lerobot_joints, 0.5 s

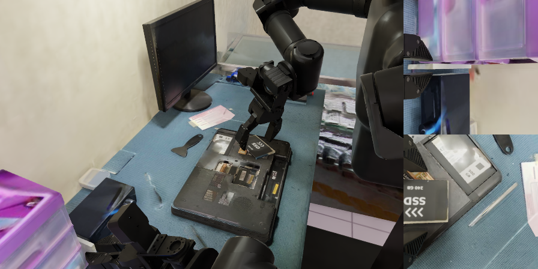R joints -90 -30 129 -147 -158 -77 -69, 268 -126 39, 16 -13 -98, -66 -75 0, 90. L joints 23 33 16 -121 37 35 4, 481 369 47, 86 -2 -50, -3 -100 -1, 19. Camera 144 630 604, 30 -76 -58, -93 -37 0
{"right_j1.pos": -89.9, "right_j2.pos": -30.2, "right_j3.pos": 128.7, "right_j4.pos": -146.7, "right_j5.pos": -157.9, "right_j6.pos": -77.1, "right_j7.pos": -69.4, "right_grip.pos": 83, "left_j1.pos": 22.7, "left_j2.pos": 32.9, "left_j3.pos": 15.6, "left_j4.pos": -120.9, "left_j5.pos": 37.4, "left_j6.pos": 35.2, "left_j7.pos": 4.4, "left_grip.pos": 17}

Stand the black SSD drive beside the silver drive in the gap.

{"right_j1.pos": -94.6, "right_j2.pos": -36.1, "right_j3.pos": 125.6, "right_j4.pos": -152.4, "right_j5.pos": -157.1, "right_j6.pos": -72.2, "right_j7.pos": -68.7, "right_grip.pos": 53, "left_j1.pos": 34.8, "left_j2.pos": 29.1, "left_j3.pos": 23.1, "left_j4.pos": -130.2, "left_j5.pos": 42.2, "left_j6.pos": 34.0, "left_j7.pos": 2.2, "left_grip.pos": 34}
